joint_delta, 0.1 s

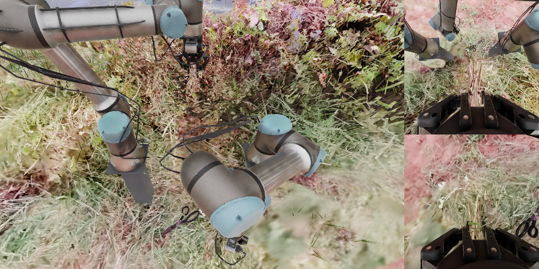R joints 217 -20 143 -213 -90 152, -277 -163 389, 0 0 -100, 41 91 0, 34. L joints 17 -108 110 -92 -90 -67, 234 9 965, 0 0 -100, 9 100 0, 33. Camera -554 -6 1437, 68 -3 -74, -2 -100 1

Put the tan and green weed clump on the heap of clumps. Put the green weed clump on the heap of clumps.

R500500500500500500466 L416438652410499416468
